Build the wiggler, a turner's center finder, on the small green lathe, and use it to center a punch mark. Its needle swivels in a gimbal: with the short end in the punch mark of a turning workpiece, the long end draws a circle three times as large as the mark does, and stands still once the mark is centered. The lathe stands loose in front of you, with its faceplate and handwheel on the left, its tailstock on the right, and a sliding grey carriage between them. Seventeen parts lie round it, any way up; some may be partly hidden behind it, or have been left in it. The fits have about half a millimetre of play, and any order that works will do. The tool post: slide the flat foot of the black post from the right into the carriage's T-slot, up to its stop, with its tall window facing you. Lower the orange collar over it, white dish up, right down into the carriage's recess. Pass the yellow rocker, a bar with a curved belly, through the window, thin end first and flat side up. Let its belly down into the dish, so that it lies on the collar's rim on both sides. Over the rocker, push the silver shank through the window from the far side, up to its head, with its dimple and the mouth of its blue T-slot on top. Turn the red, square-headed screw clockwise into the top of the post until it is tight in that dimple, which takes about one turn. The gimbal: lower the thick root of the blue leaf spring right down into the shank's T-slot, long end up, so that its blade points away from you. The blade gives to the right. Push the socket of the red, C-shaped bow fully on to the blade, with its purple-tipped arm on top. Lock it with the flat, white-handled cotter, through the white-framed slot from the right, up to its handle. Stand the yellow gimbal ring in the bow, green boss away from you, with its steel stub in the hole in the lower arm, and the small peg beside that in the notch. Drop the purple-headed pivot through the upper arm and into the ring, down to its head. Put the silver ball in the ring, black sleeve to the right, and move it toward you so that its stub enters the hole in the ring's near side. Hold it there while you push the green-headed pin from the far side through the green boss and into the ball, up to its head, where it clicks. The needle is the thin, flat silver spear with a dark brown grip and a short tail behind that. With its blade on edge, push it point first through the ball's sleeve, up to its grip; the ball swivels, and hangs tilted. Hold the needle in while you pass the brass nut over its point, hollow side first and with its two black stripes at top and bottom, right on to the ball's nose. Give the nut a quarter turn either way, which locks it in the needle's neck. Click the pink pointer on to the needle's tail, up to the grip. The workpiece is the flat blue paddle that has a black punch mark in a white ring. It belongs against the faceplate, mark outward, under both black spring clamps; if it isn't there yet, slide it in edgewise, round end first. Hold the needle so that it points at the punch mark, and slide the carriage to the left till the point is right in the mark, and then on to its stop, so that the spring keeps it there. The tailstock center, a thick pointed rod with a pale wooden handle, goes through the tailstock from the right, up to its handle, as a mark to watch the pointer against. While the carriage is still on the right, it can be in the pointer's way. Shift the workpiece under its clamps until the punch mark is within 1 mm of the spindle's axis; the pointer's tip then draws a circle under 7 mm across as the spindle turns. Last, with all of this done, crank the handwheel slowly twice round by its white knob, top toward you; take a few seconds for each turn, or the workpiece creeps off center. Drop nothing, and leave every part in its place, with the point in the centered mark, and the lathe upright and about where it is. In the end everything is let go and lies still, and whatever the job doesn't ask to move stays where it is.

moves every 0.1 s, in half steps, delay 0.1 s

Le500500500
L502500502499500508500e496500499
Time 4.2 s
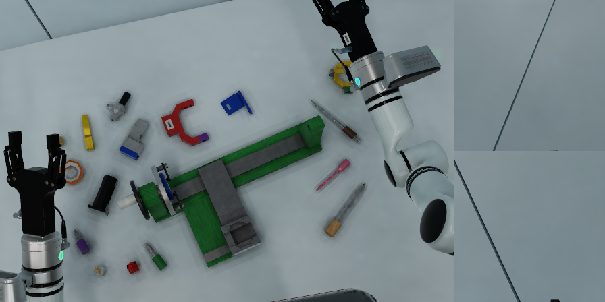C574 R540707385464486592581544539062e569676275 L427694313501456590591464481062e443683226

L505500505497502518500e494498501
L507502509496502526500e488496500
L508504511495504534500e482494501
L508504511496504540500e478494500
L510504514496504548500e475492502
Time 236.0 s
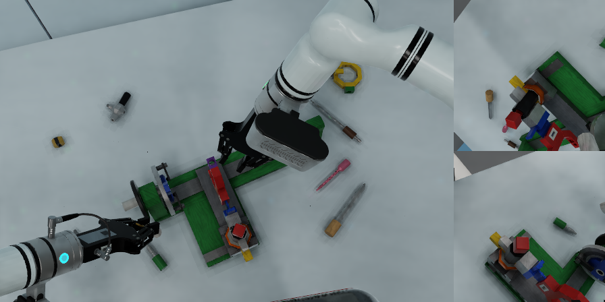C574 R498718309459587473414474544023e576645302 L469724288566567534425554539015e402650211

R510502504489518506500 L531482535492490485490
R505498505484526510500 L537482548485482479490
R507502505489520506500 L534482540492488485490
R510504504489518506500 L532488542492490485490
R506498503486524510500 L534492554485484479490
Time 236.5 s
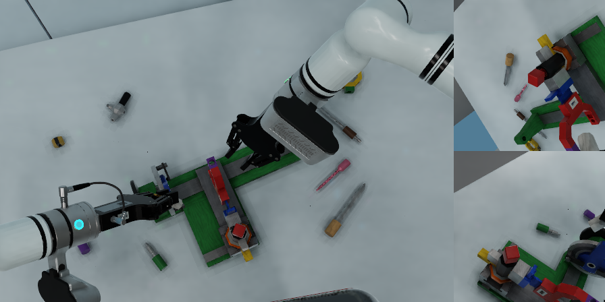C574 R499718310449581472425474560023e583649299 L475721298570561537430567524015e404653219

R510502504489520506500 L533488546491490482490
R510502504489520508500 L533488544491490482490
R505498505486524510500 L536488554485486477490
R510502504487520506500 L535486546489490482490
R508502501489518506500 L534488540490490484490
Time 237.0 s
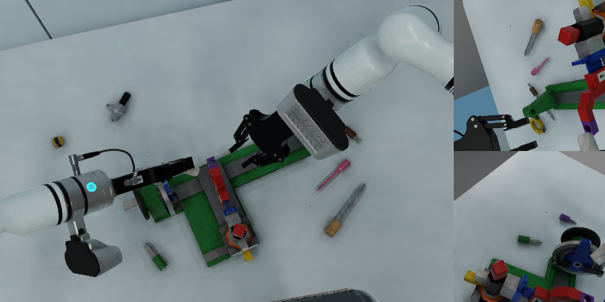C574 R501718311439575474438476575023e590653295 L482719310575554539439578509015e408658228

R506500503489518506500 L530492541490490484490
R508502501491516507500 L528492539490490484490
R504500503493514505500 L524490530492492487490
R508500503487520508500 L516492515497496493490
R507498507482528511500 L509496506
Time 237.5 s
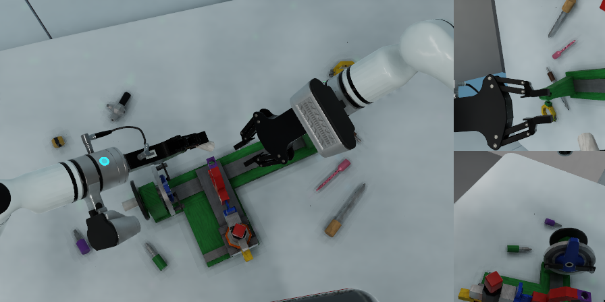C574 R502717312430568478453481586023e596657289 L487717319577548542448585498015e413661234

R511502506480532511500 L504498501
R510500502482532513500
R510500502482532513500
R510502502480532511500
R508500503480532513500
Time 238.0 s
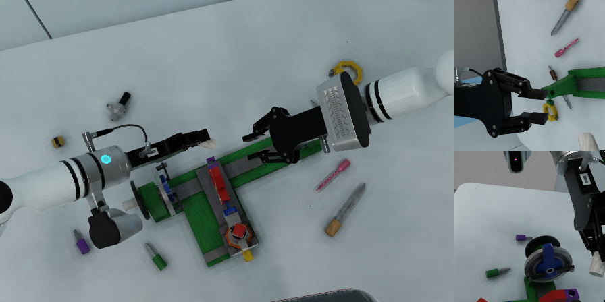C574 R505717314420558488479492597023e602662280 L487717319577548542448585498015e413661235

R507500505482530513500
R510500504482530513500
R508498503482532513500
R504500501487520508500
R500502498496504501500
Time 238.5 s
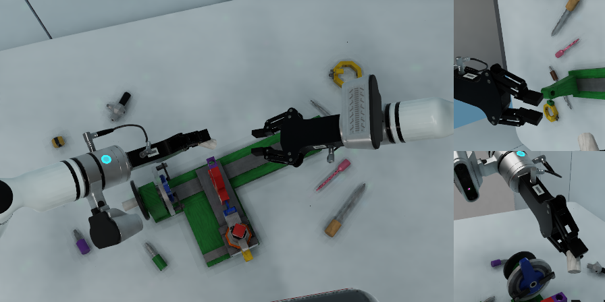C574 R507717316413549502506506600023e607666269 L488717319577548542448585498015e413661235

hold
hold
hold
hold
R472500500
R447500502
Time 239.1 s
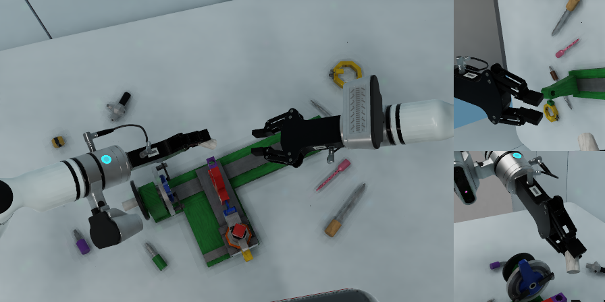C574 R506717316413549503507508599023e607667269 L488717319577548542448585498015e413661235

R456496499
R462496500
R461500502
R459498502
R476498500
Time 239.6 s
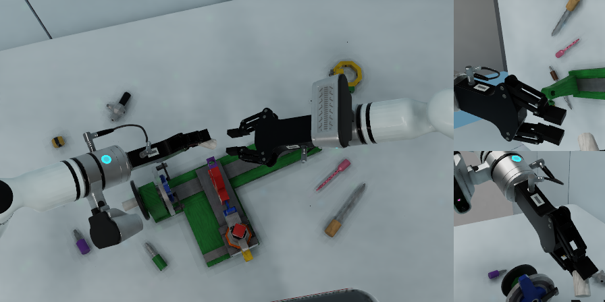C574 R495717317413549502507508599023e602668273 L488717319577548542448585498015e413661235

R480502499
R480506501
R478506500
R484504499
R484504497
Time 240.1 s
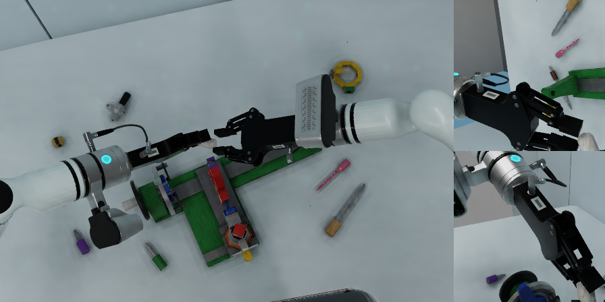C574 R491718317413549502507507599023e598669274 L488717319577548542448585498015e413661235

R484506499
R484506499
R486504500
R492502499
R496500499
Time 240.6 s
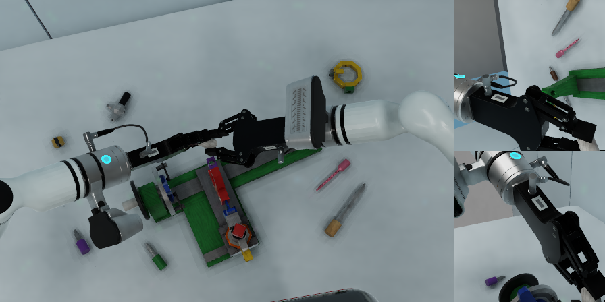C574 R489719317413549502507508599023e597670275 L488717319577548542448585498015e413661235

R498500500500502500477
R498500500500502502477
R498500500500500502486
R498500500500500500486
R500500500500500500486
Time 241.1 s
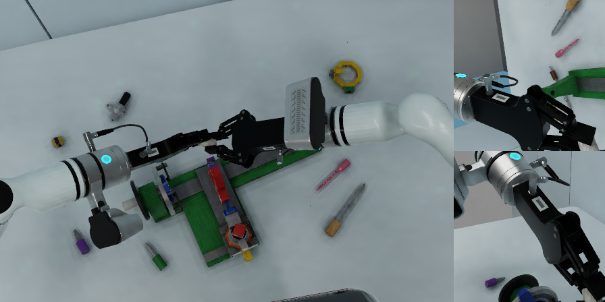C574 R488719317412548503507508599015e596670275 L488717319577548542448585498015e413661235

hold
hold
hold
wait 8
L500500500500502500514
L500500500500502500511
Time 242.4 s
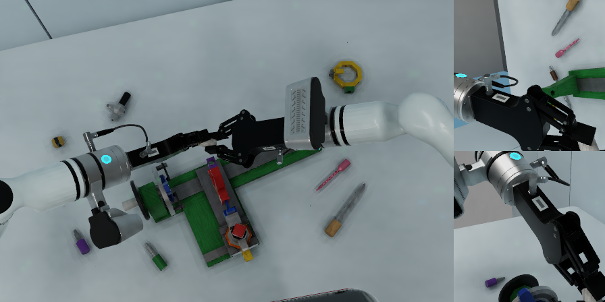C574 R488719317412548503507508599015e596670275 L488717319577548542448585498016e413661235

L502500500500500500508
hold
hold
L496502501
hold
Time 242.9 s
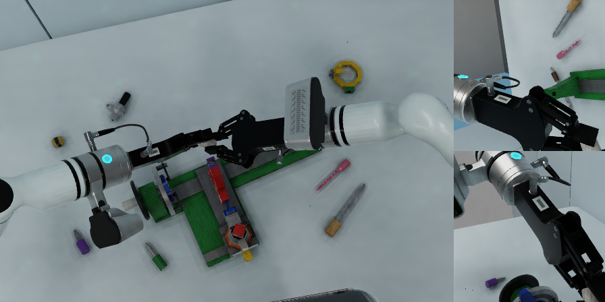C574 R488719317412548502507508599015e597670275 L488717319577548542448586498025e413661235

hold
R526512492503494492490 L487490494
R553526484504488486490 L472482485
R563532484505488483490 L464482484
R565532484503488482490 L467492489503500505500
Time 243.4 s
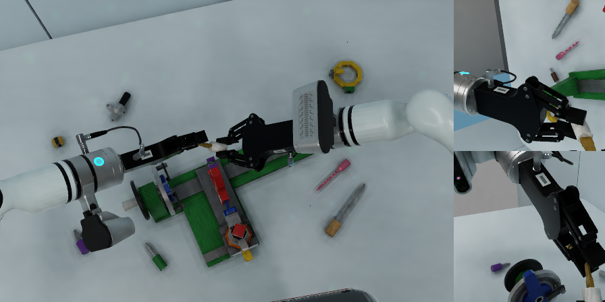C574 R496723315416554499502505600015e600668275 L484715317577548541448586498025e411659233

R568532481505486483490 L471496491507500509500
R564532482505488485490 L473500492504500511500
R562534482505486483490 L482516501507500517500
R564538480505484479490 L492532509512502524500
R553530486505488483490 L499526508511502520500
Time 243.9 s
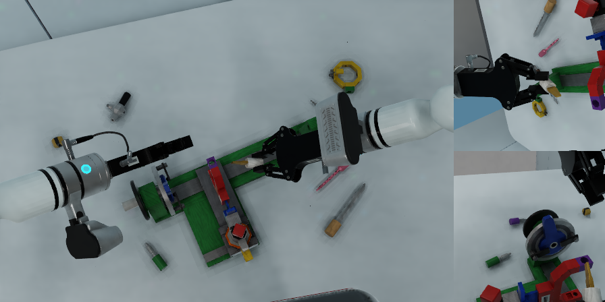C574 R510730310424565492491501600015e604664276 L480716316572553544439579504025e408656230

R528532488507484483490 L500528512513502522500
R514542486508480477490 L499538516516502527500
R496546489508478473490 L501540516518504529500
R483540495508478477490 L501536516516504529500
R480522497506484487490 L500518512511504518500
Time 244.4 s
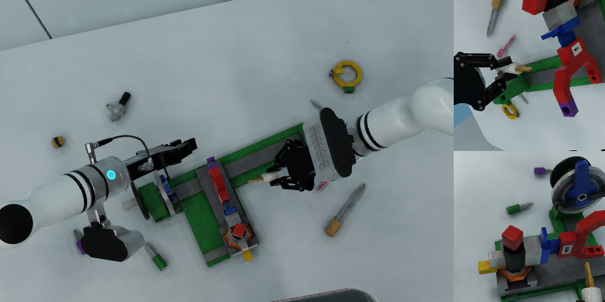C574 R515741307440579486476499597015e602661281 L480726319560563549423562514025e408655232

R485518495504488488490 L499502508507502507500
R487522494504488488490 L497500504
R485518495504490488490
R486516496504492490490
R490512496503492492490
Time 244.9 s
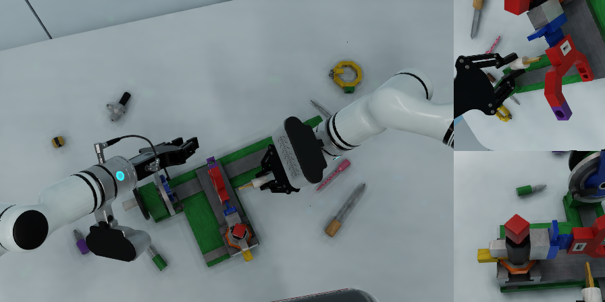C574 R511746307450585484466498594015e593661287 L481728320557564551420558517025e408654234

R491508494501496496490
R489502494
R491502492
R489502494
R491500494
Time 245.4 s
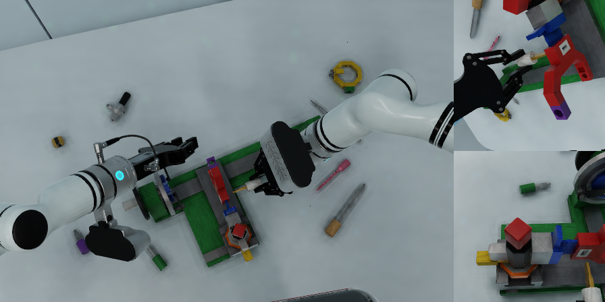C574 R508747306453587484464498593015e590661289 L480728320557564551420557517025e408654234

R494500497
hold
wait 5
R498500500498500500490
R494498499496500501490
R496498497
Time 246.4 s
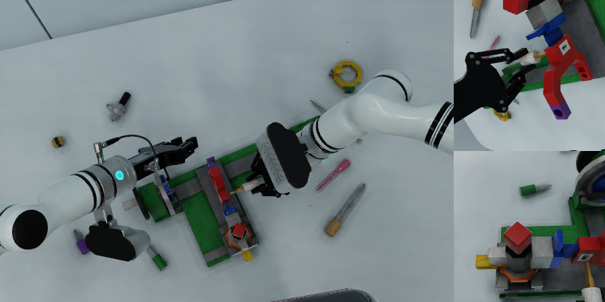C574 R507747305453586483464499593015e589661289 L480728320557564551420557517025e408654234

hold
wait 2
R498498498
R496498497
R494500497
R494500497
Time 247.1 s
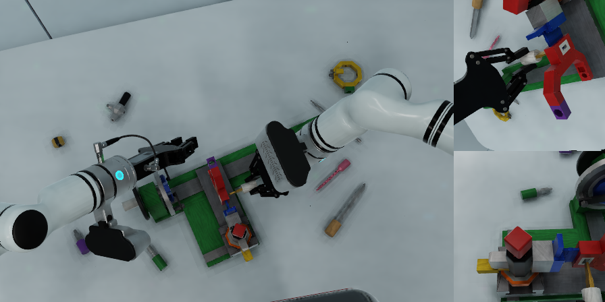C574 R507747305452586482464500593015e588661289 L480728320557564551420557517025e408654234

R494500497
R494500499
R492500499
R492500497
R490500496
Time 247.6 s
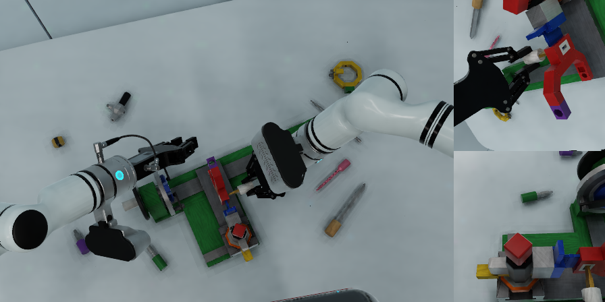C574 R505747304452586482464500593015e587661290 L480728320557564551420557517025e408654234

R486500496
R485500495
R485500494
R485500495
R485500495
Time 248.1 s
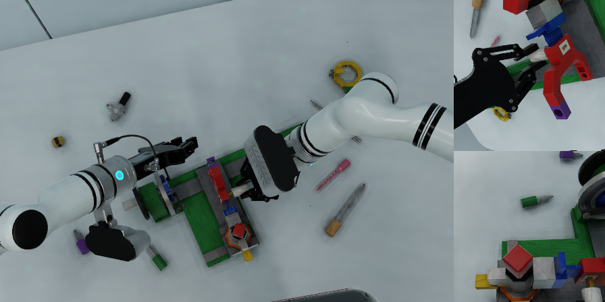C574 R502747303452586482464500593015e586662290 L480728320557564551420557517025e408654234

R485500495
R485500495
R490500496
hold
R500500500
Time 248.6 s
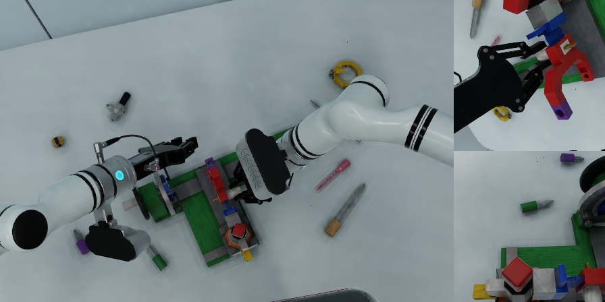C574 R500747302452586482464500593015e584662290 L480728320557564551420557517025e408654234

hold
hold
hold
R500500500500500500514
R500500500500500500511
R500500500500500500508
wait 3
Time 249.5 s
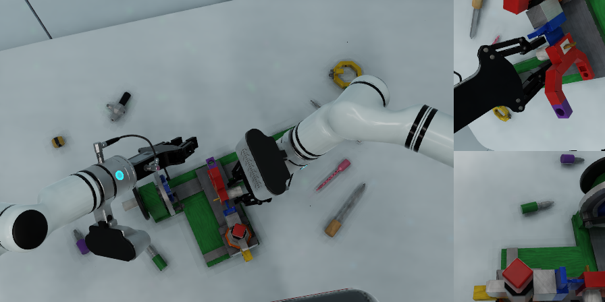C574 R500747302452586482464500593025e585662290 L480728320557564551420557517025e408654234

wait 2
R513478506
R527454510
R549464524500514500500
R566484531500528498500
R549498520500520498500
R545502521500520500495
